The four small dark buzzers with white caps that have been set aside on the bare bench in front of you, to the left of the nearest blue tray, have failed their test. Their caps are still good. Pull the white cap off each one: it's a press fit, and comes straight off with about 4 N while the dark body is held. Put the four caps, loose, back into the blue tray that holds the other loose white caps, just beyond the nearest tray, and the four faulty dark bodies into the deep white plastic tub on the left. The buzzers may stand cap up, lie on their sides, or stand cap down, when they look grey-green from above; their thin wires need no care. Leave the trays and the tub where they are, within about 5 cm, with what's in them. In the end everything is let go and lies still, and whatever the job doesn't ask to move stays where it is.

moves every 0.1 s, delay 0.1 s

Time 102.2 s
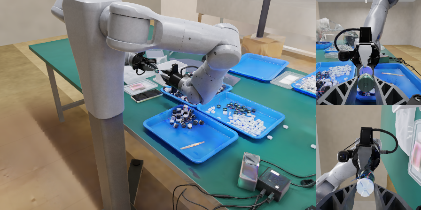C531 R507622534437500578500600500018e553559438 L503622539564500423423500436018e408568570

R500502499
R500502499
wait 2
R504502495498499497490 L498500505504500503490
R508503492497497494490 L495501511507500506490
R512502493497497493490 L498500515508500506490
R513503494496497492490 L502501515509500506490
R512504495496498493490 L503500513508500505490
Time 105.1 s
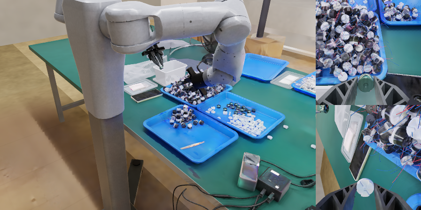C531 R533635519437558552556580478018e555540438 L509630570543573447423500436018e415556575

R510505496497497493490 L505501512507500505490
R511504496497497493490 L505501512507500505490
R512505496496497493490 L505502513507500506490
R511504497497497493490 L505501512506501505490
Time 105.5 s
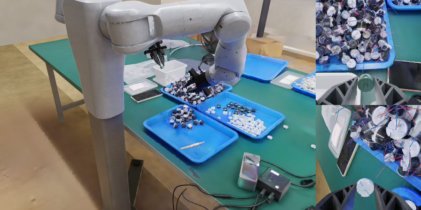C531 R536637517440565547563574477018e555538439 L510631575538581454423500436018e418554576

R510504496497497493490 L505501512507501506490
R511505496497497493490 L504502514508500507490
R510504496497497494490 L505501512507500505490
R511504496496497493490 L505501512507500505490
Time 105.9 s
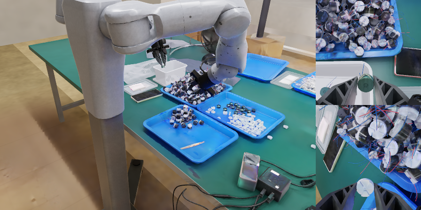C531 R541640515445573541571566476018e554535441 L512633580530588464423500436018e425553576

R512505496496497492490 L504502513507500506490
R510504497497497493490 L505501512506500505490
R510504496497497494490 L505502512507500506490
R511505495496496493490 L505502513508500507490
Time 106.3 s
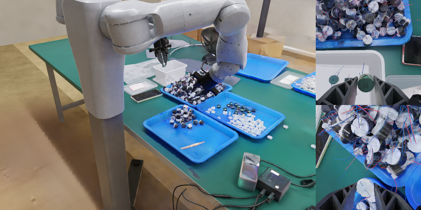C531 R545642512451580535578558476018e554533442 L513634586522594473423500436018e430551576

R511504496497497493490 L505501511507500506490
R511504497497497493490 L504502512508500506490
R511505496496497493490 L504503514509500507490
R510504497497497493490 L504503512508501507490
